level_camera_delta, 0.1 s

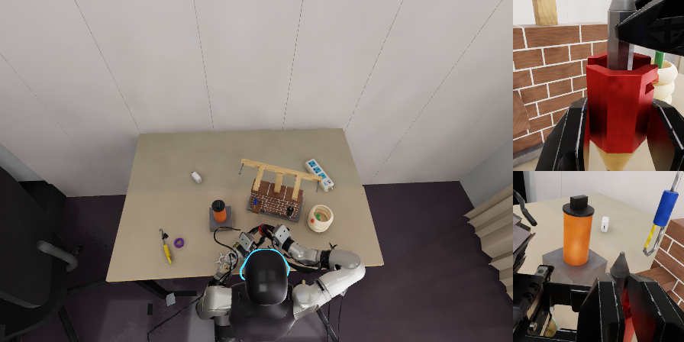R 57 994 400, -74 18 64, 64 -9 76, 12. L 57 1044 409, 74 -10 67, 67 -1 -74, 34. Camera 1189, 2 83 56, 100 -3 0

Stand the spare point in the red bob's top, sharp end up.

R501502500499500500488 L500500500500500500466
